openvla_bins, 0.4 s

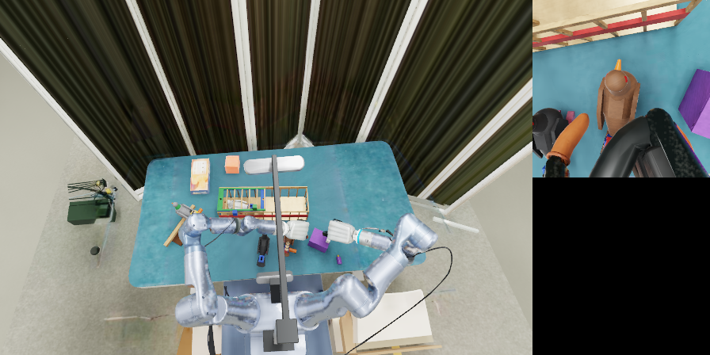R 305 243 1251, 4 51 86, -99 -11 11, 66, tips -43 82 127, -59 137 143, -43 77 79, -57 76 66, -73 78 57. L 125 249 1301, -14 39 91, 98 20 6, 69, tips 17 81 132, 33 145 143, 30 84 80, 44 81 69, 59 84 56. Camera 1354, -2 -51 -86

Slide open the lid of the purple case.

128 128 128 128 128 128 180 128 128 128 128 128 128 128 128 128 128 128 128 128 128 128 142 128 126 96 123 79 212 128 126 129 128 131 128 128 128 128 128 128 128 128 128 128
